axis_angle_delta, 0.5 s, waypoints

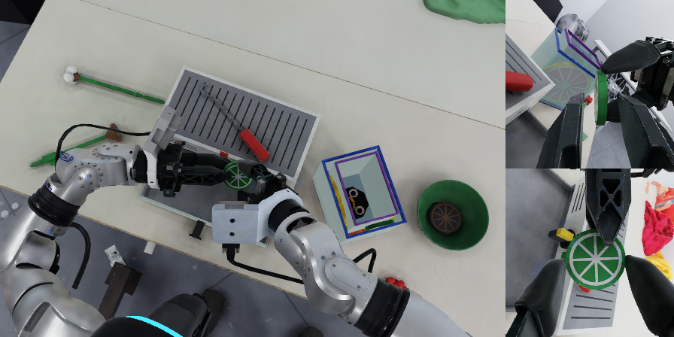R 276 57 166, 32 74 -59, 66 28 70, 45. L 277 87 164, 39 -92 0, -65 -27 71, 25. Camera 135 -28 827, 24 11 -96, 44 -90 0

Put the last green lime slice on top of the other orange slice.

right position: 0.0 -0.1 0.0; gripper: 3.8
left position: 0.1 -0.4 0.0; rotation: 0.82 -0.46 0.33 0.2; gripper: 1.9
